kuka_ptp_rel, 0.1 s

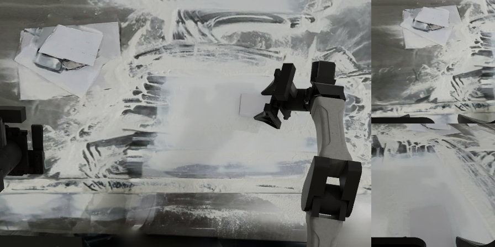R joints -7 154 138 -50 -60 -70, 585 -245 42, 30 84 -45, 95 -29 11, 74. L joints 0 73 71 -42 0 1, 336 302 221, 72 0 -70, 0 -100 -1, 74. Camera -64 -56 1140, 47 1 -88, 3 -100 0

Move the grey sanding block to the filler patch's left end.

R: PTP_REL {A1 -0.02, A2 -0.02, A3 -0.02, A4 -0.03, A5 -0.02, A6 -0.05}
